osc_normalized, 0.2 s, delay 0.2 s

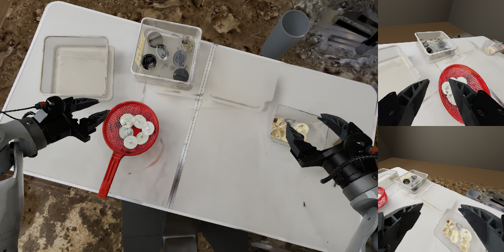R 359 -298 237, 79 23 -57, 27 -96 -1, 79. L 426 213 130, 48 -61 -63, -66 -73 20, 41. Camera 295 -2 718, 13 -5 -99, -2 -100 5

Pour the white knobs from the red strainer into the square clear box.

[0.000, 0.000, 0.000, 0.000, 0.000, 0.000, -1.00, -0.003, 0.002, 0.000, 0.000, 0.000, 0.000, -0.04]
